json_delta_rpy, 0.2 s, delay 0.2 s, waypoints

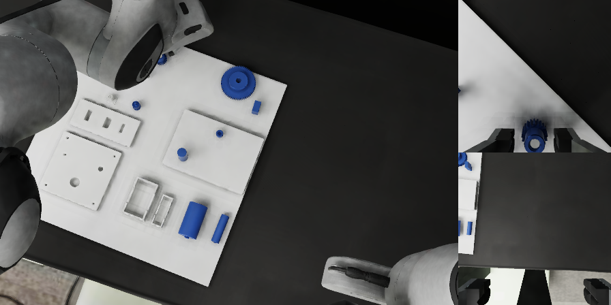R 324 -255 306, -2 1 -100, 1 -100 -1, 78. L 636 182 30, 0 0 -100, 64 -77 0, 32. Camera 268 -56 1109, 21 6 -98, 28 -96 0

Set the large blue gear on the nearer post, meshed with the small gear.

{"left": {"position": {"x": 1.7, "y": -41.2, "z": 30.0}, "rotation": {"roll": 0.5, "pitch": -0.2, "yaw": -4.5}, "grip": 0.67}}
